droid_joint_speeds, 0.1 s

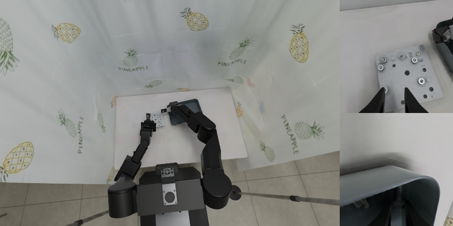R joints -59 9 78 -38 -1 35 27, 625 -81 17, 50 8 -86, 86 10 50, 15. L joints 17 -12 -33 102 10 25 -64, 479 98 132, 73 -12 -67, -17 -99 -1, 22. Camera 30 -17 1292, 40 -2 -92, -10 -100 -2

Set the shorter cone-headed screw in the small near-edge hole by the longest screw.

[0.00, -0.01, 0.00, 0.01, 0.00, 0.00, -0.02, 0.95, 0.00, 0.00, 0.00, 0.00, 0.00, 0.00, 0.00, 0.78]
